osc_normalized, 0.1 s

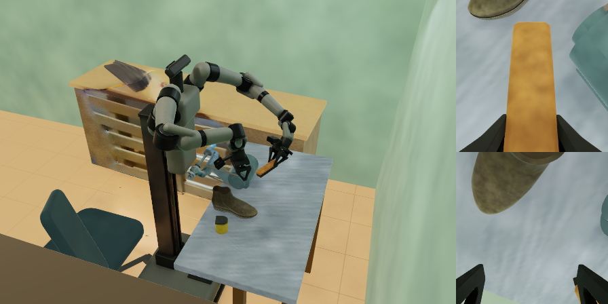R 338 -128 185, 17 6 -98, -55 83 -5, 65. L 427 62 136, -32 -64 -70, -84 53 -10, 33. Camera 743 -1456 1250, -28 78 -56, 94 34 0

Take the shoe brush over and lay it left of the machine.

[-0.041, -0.094, 0.061, 0.008, 0.059, -0.136, -0.47, -0.003, 0.170, -0.016, -0.044, 0.043, 0.101, 0.52]
